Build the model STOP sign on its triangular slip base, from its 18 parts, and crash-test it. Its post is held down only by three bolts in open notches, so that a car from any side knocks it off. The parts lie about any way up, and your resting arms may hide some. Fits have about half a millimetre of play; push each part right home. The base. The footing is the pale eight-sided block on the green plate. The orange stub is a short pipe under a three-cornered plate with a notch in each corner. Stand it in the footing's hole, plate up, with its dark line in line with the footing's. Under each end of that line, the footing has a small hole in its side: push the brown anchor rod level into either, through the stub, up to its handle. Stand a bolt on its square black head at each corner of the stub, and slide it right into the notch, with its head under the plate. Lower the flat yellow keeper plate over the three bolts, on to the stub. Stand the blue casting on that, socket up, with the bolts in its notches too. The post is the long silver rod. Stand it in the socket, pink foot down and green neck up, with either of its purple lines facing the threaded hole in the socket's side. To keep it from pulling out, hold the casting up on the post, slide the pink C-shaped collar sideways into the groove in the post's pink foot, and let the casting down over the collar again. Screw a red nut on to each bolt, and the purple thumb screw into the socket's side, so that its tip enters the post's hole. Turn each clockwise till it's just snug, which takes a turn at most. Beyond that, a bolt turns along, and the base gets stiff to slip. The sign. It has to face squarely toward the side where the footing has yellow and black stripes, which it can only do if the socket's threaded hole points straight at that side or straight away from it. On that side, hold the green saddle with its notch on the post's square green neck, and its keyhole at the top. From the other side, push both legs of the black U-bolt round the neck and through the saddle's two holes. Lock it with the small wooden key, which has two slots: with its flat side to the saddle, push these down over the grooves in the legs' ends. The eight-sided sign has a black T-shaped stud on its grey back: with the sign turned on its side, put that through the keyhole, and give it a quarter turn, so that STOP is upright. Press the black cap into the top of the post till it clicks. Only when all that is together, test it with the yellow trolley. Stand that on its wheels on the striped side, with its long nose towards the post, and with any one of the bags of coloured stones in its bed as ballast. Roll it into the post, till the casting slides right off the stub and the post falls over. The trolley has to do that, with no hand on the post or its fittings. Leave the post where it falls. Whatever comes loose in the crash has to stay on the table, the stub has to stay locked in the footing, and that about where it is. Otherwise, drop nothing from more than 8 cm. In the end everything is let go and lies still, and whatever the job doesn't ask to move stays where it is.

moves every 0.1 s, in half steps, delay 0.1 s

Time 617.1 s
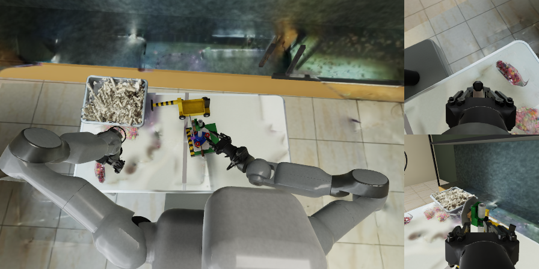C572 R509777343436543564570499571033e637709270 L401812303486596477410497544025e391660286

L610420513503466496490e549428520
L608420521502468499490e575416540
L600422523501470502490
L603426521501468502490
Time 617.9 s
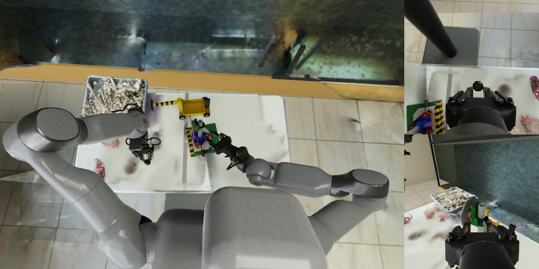C572 R509777343436543564570499571033e637709270 L445781310501596473400499491025e413634291

L600434545502468504490
L603436548503468501490
L602438553503468501490e543478500
L600438554503466501490e526490502
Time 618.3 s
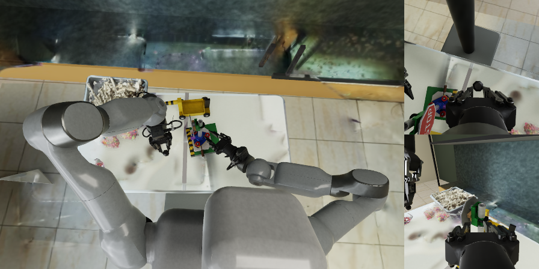C572 R509777343436543564570499571033e637709270 L466768318507596474406497466025e429625293

L602452571504460500490
L596466586503458501490
L584484601503454501490e523538544
L577496611503452501490e507556553
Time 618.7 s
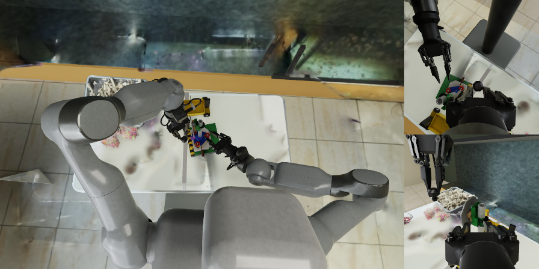C572 R509777343436543564570499571033e637709270 L485760332513597478421497439025e437626297

L577504609501452497490
L573506611502454499490
L544520572502472499490e507556539
L519534533502490499490e482552530
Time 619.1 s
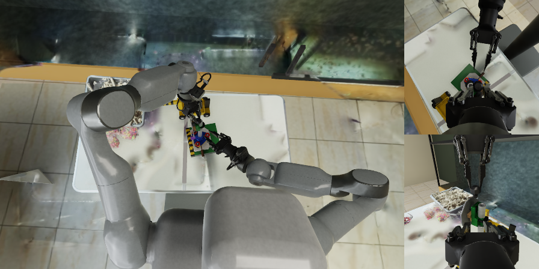C572 R509777343436543564570499571033e637709270 L499761353519597484445498417025e441636306

L507530505
L508518503
L505506506
L503502501e490510503
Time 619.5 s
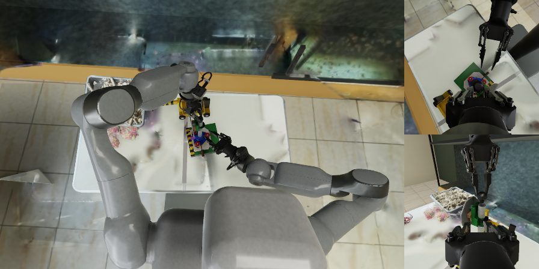C572 R509777343436543564570499571033e637709270 L500766355520597485447498415025e439642309

Le489508501
L504500498
L504500498
hold
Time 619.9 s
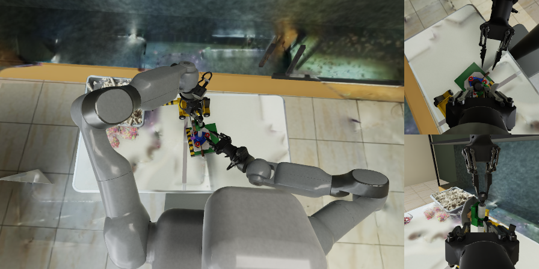C572 R509777343436543564570499571033e637709270 L501766355520597485447498415025e438643310

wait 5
L502504499500498500490
L501510497
L501510497
L501510497e481516503
L500508500e477520503
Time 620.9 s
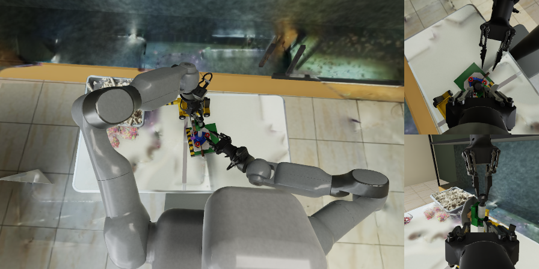C572 R509777343436543564570499571033e637709270 L501767355520597485448498415025e438644310

L501506497
L502506499
L500508500
L500512500
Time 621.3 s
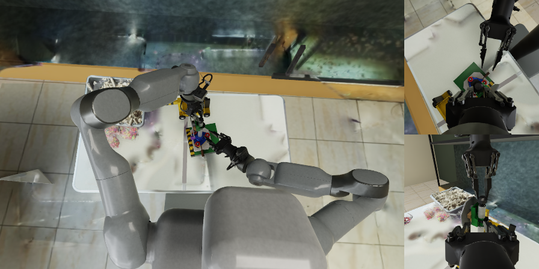C572 R509777343436543564570499571033e637709270 L501769355520597485448498415025e436647311

L499512503e486516503
L498512501e484518504
L499512498
L500506500
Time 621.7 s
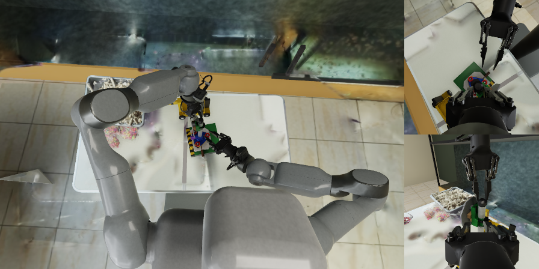C572 R509777343436543564570499571033e637709270 L501771355520597485448498415025e435650312

hold
hold
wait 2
L500504500
L500506500
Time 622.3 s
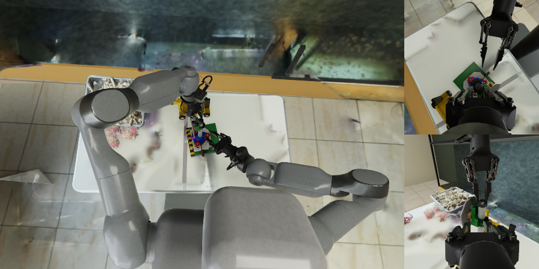C572 R509777343436543564570499571033e637709270 L501771355520597485448498415025e434650312

L499504498
L499504498
L498504496
L498504496
L498504496
L498504496
L498504496
L498504496
L498506496
L498508496
L498508496
L498508496
L498508496
L497508495
L497508495
L497508495
L497508495
L497508495
R534538483490500489500 L497508495500500500516
R569574464477500478500 L497508495500500500516
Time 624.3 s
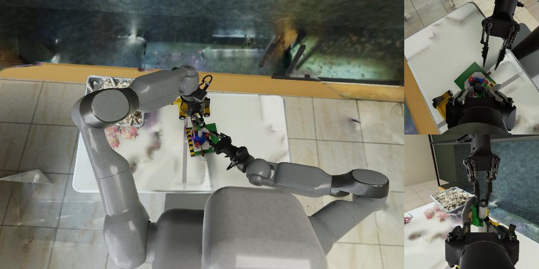C572 R510778342436544563570499572033e638708269 L502771356521597486448499415025e434650312

R592590459473502474500 L488478499500500500514
R593584461475502473500 L483440511500498500505
R592586459474500471500 L476428533504486500500
R593586461475500473500 L476436544507476501500e465484480
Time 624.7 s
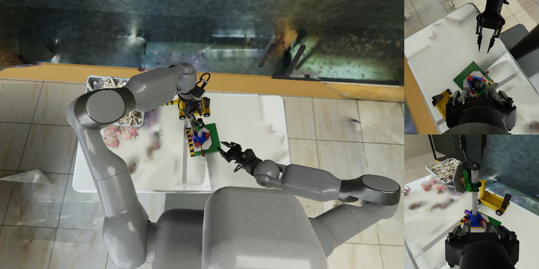C572 R526796333447567552570500572033e641704264 L499766356521597486450498414039e432648310

R593586466475502473500 L461472560507468501507e466508491
R593588463475502473500 L457502574506466499507
R582576467476500476500 L448540578505468502507
R574570469479502477500 L444560583505472502500
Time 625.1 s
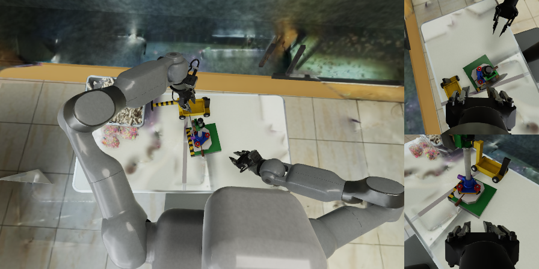C572 R543813325461584538569500572033e643702262 L491762369522597495469502405045e427650309

R550548483487502484500e493490522 L446572578505474502505
R528532488491500491500e491488522 L446572579505474502500
R513512500 L452576572504476500500
R505504502 L452580572505476502500e507578523
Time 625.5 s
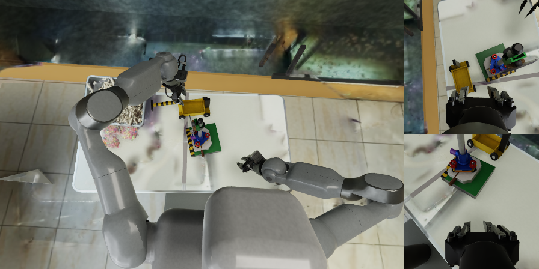C572 R553822321470591530570500571033e642700265 L481777384522598502487505401050e428661314

L457588565505474502505
L464592561504474500505
Re496488513 L470600551504474500506
Re495486516 L473604548505472502500
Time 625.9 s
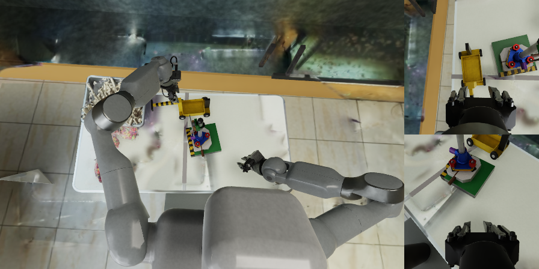C572 R553822321470591530570500571033e642700265 L472795396520598509505508400054e431677318

R500498504 L486584530504482503500
L498562519503492501500
L504534516e512542501
L503522510
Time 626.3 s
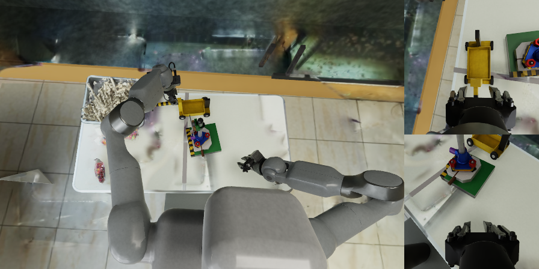C572 R553822321470591530570500572033e641699267 L470811401517598513515510402057e437691319

L504506507
L503498505
L504496503
L504496503
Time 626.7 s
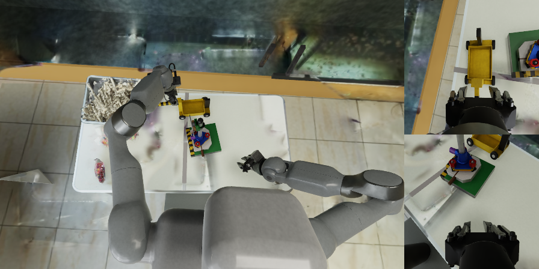C572 R553822321470591530570500572033e641699267 L470814402517598513516510402057e438695319

L504496503
L504496503
L503498501
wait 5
R482504523497502504494
R464506548495504507494
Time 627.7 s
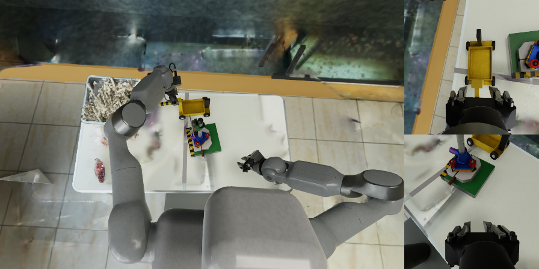C572 R553822321470591529570500571032e641699268 L470813402518598513515510402057e438694319

R453504562496504509495
R452504563496504509491
R451506561496504509492e459504560
R452508559496504509494e457500560
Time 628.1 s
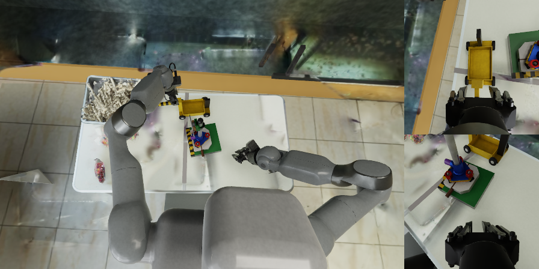C572 R544824332465590526573508568024e635701276 L470813402518598513515510402057e438694319

R454506560495502507491
R453506562495502507492
R453504562496504509495
R452506559494504510493
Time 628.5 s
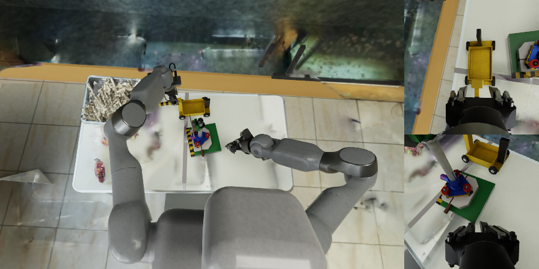C572 R536825344461589524574515566015e627702287 L470813402518598513515510402057e438694319

R452510556493504508494e450506546
R453508558495504507500e448504547
R452508556495504507500
R458508549495504507500
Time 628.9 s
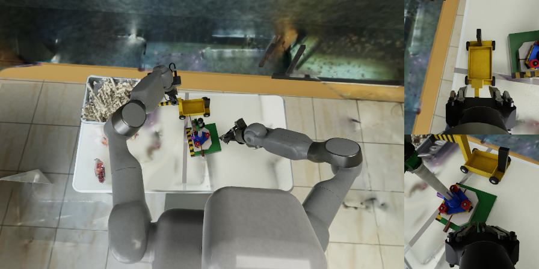C572 R527827355456587521575523562008e618704295 L470813402518598513515510402057e438694319

R462508540497502506500
R473508525497502504500
R479516511497502504492e472500519
R479520504497500504492e473500518
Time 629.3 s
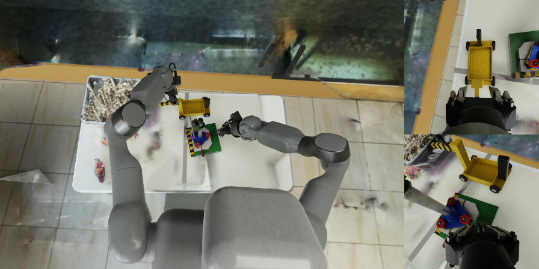C572 R521828362453586520576527559005e611707299 L470813402518598513515510402057e438694319

R487522500
R489512501
R490512494
R492512493
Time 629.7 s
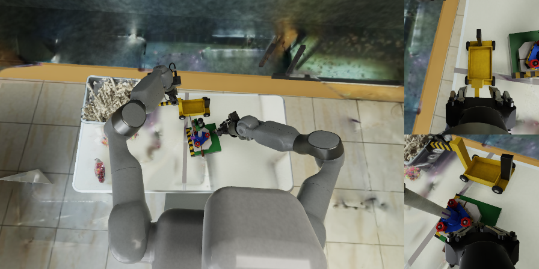C572 R518831363452586520575528560000e608707301 L470813402518598513515510402057e438694319

R491514491
R493514490
R491508491
R491504491e490494507
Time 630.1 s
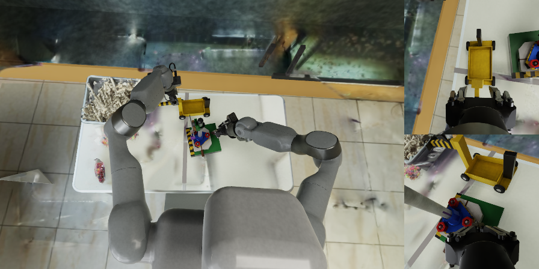C572 R517833362452586520575528560000e606708302 L470813402518598513515510402057e438694319

R492502493e492492506
R497500495
hold
hold
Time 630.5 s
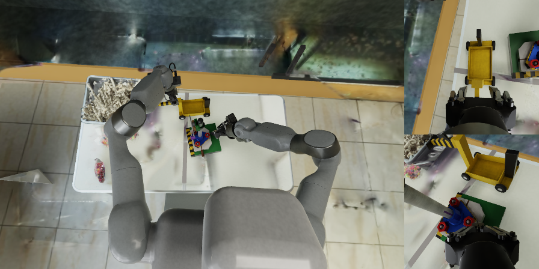C572 R516833361452586520575528559000e605708303 L470813402518598513515510402057e438694319

hold
R496500497
R496500497
R495500496
R494500497
R494500497
R494500497
R494502497
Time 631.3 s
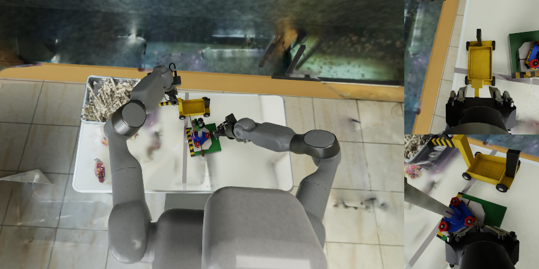C572 R515833361453586520575528560000e605708303 L470813402518598513515510402057e438694319

R495502498
R496502497
hold
hold
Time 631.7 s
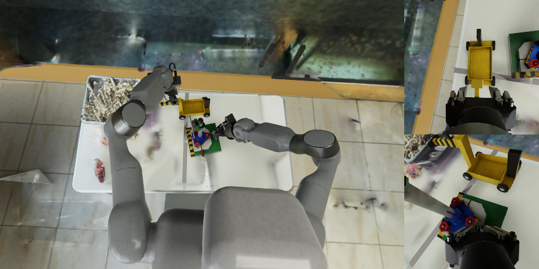C572 R514833360452586520575528560000e606707303 L470813402518598513515510402057e438695319

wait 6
R497500499
hold
hold
hold
hold
R514492502 L505514504500502500500
R528484506 L509528509502504499500
R545474486503500496500 L512532505
R551472463506500495500 L506526503
R549472447504500495500 L505520504500502500500
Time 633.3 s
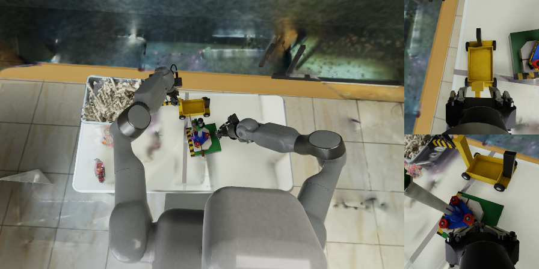C572 R519830359453586521575527560000e610705301 L472818404518597514514511402057e441699319

R551472447504500495500 L505520502
R550468449504500495500 L504520503
R550468445504500495500 L504520503
R536478466 L503514501
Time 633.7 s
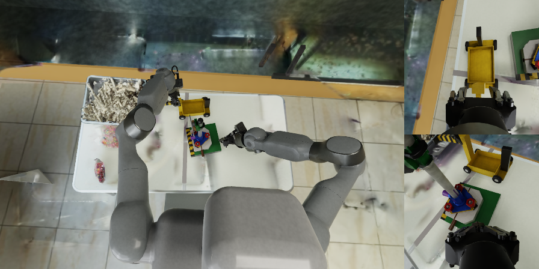C572 R527824348456587523576522561000e620700294 L473821404518597513513511401057e444703319

R535480464503500496500 L502506499500500500460
R541474457504500495500 L503500501500500500460
R548470444504500495500 L503500501500500500460
R535480464 L503500501500500500468
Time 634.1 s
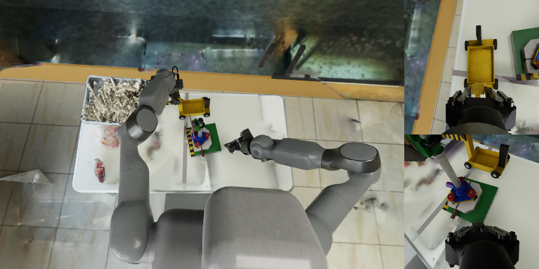C572 R534820339458587525576519562000e628695287 L473822404518597513513511401033e446705319

R534478465504500498500 L503500501500500500468e496510497
R541472458505500497500 L503500501500500500468e494510497
R548470446504500495500
R535480464
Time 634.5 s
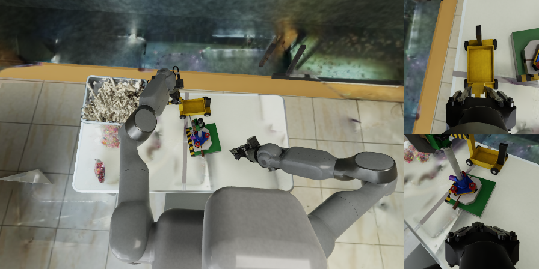C572 R541815331459587528576515563000e635692279 L473822405519597513513511401033e445706318

R533480463503502496500
R541474457504500495500
R548470444504500495500
R534480465
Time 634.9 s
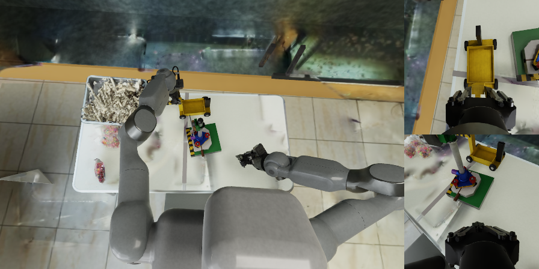C572 R548810323462587530576511564000e642689268 L473822405518597513513511401033e445706318

R533480463504502498500
R541474457504500495500
R548470444503502496500
R532478466
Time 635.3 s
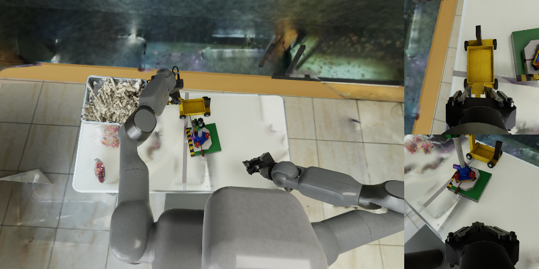C572 R555806314464587532576507565000e647687255 L473822405518597513513511401032e445706318

R533480463504502498500 L499490498
R540474455504500495500 L498480496
R542472447504502498500 L500474500
R530478467 L505476506
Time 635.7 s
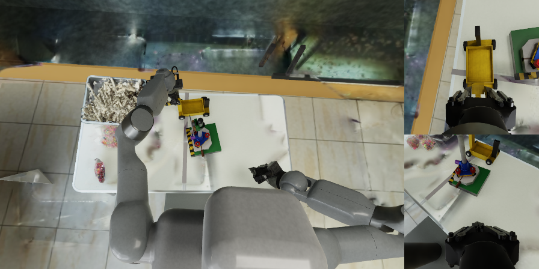C572 R561801306465587534575504566000e650686237 L472821403518598512513510401032e443704318

R527482470502504499500 L506476508
R524482472503502496500 L503476510
R522482477 L503476510e484492499
R519486479502502499500 L503478510e486494498
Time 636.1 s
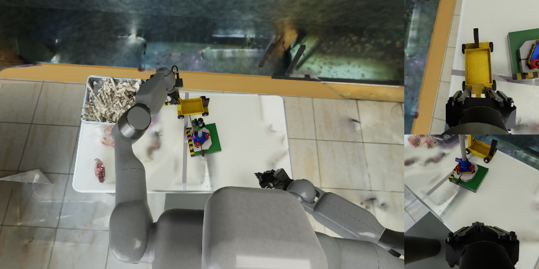C572 R566798300467587536575502566000e650686219 L472819403517598512513510401031e441702319

R518490482 L509482509
R512492485 L508484507
R510494488502502499500 L508484507
R511494490 L506484508
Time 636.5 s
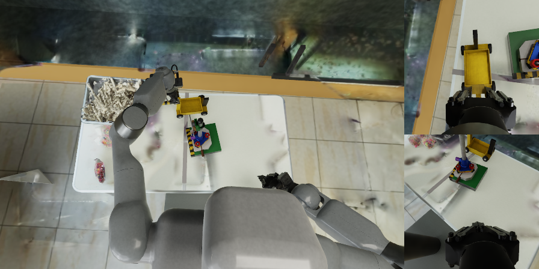C572 R569796297467587537576501565000e649686209 L472817402518598512513510401031e439701318

R509494486 L506484511
R510494488 L506482511
R509496491e496484488 L506482511
R504498495e500486500 L506486511
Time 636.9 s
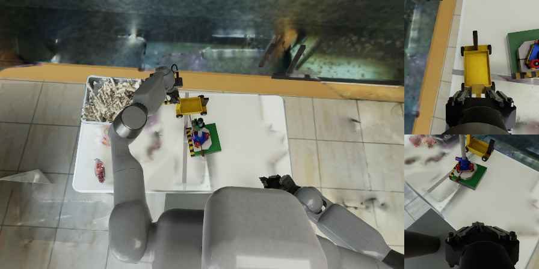C572 R571794295468587538576500565000e647685204 L472816402518598512513510401030e438700318

R502502495 L506488511
L506488511
L505490509
L503494505
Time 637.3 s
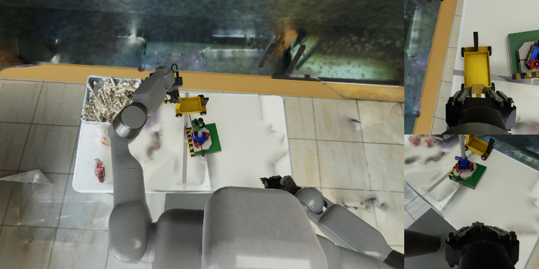C572 R571795294468587537576500565000e647684204 L472815403518598513513510401030e438700318

L502498504
L501498502
hold
hold
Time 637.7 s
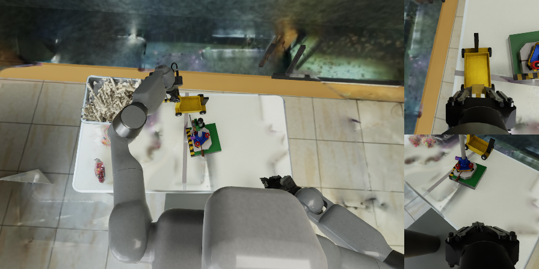C572 R571795294468587537576500565000e647684204 L472815404518597513513511401030e438699319

hold
L486474487493504508490
L472448476486506516490
L468432478490510519490
L469436480493514517490
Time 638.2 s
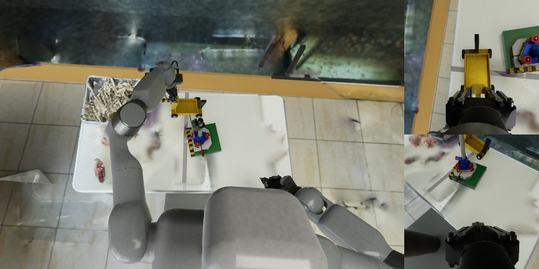C572 R571795294468587537576500565000e647684204 L469808400511599507510506401030e438694319

L475446473496524513490
L476452474497532513490
L477454473500536509490
L480458474501538506490e462456488
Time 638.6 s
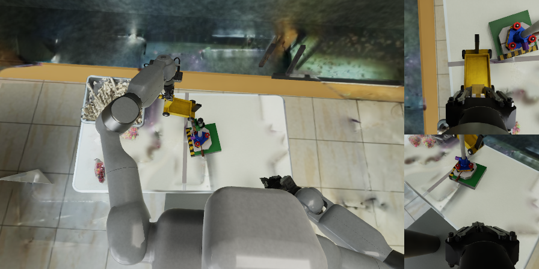C572 R571795294468587537576500565000e647684204 L464797396503600503491504400030e434683319

L479470473498538505490
L483478471498538505490
L486488469497540504490
L481494467497538504490
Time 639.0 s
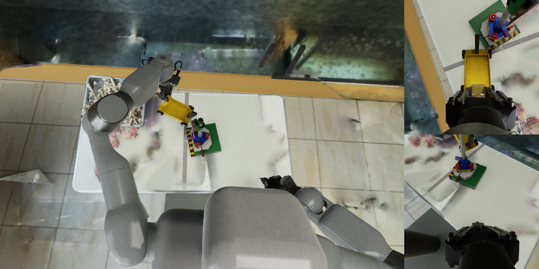C572 R571795294468587537576500565000e647684204 L461791391500600503463503407030e428675317

L479498468497538504490
L482498469496538502490
L482500469496538502490
L482502469496538502490
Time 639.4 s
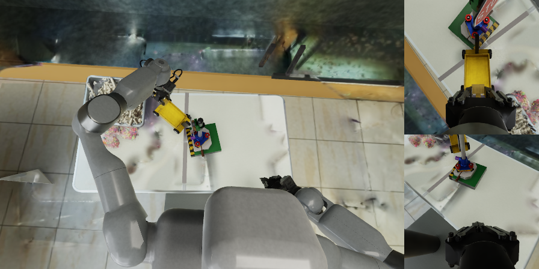C572 R571795294468587537576500565000e647684204 L457790385500600501439501421030e423671314

L482502469496538502490
L483504468498538501490
L483504468499538503490
L483506466498538501490
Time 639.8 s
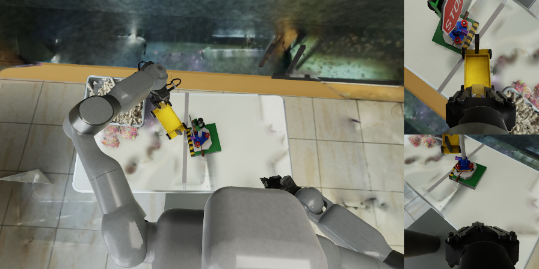C572 R571795294468587537576500565000e647684204 L454790379499600500419499442030e419668312

L485508467500538500490e466498482
L483508466500536500490e465502480
L489508465498538501490
L494506467497538499490
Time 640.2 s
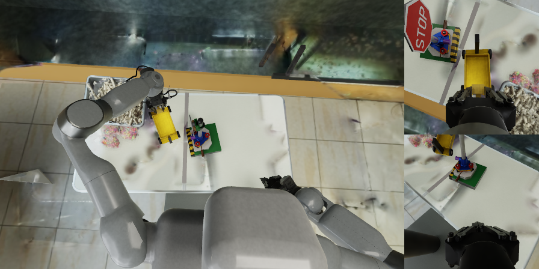C572 R571795294468587537576500565000e647684204 L451792373498600501406499466030e413667308

L488508468500538500490
L483510468500538500490
L487510466498538501490
L492510466498538501490
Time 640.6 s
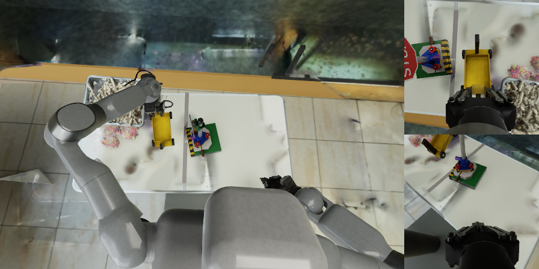C572 R571795294468587537576500565000e647684204 L449793367499600501400499494030e409666305

L491512469500538500490
L491512469499538498490e493484490
L492512468497538499490e502478495
L488510468499538503490
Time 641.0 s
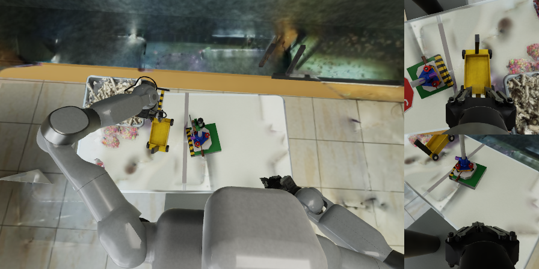C572 R571795294468587537576500565000e647684204 L447795361500600502403500522030e406665303

L486514469499538503490
L489514465497538499490e503480496
L492512466497538499490e514470502
L486510469498538501490
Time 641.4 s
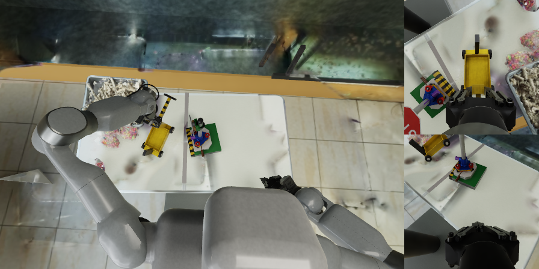C572 R571795294468587537576500565000e647684204 L445797356501600501413500549030e405662301

L487512471498538501490
L490512467497536499490e522470504
L492512466497536499490e535462511
L486510469498540501490
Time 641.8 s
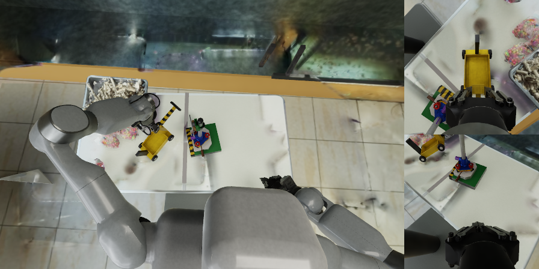C572 R571795294468587537576500565000e647684204 L444799350502600500429501571030e408657302

L483512468498538501490
L487512466497538499490e521482505
L493514470498536501490e525484510
L490516476501530502490
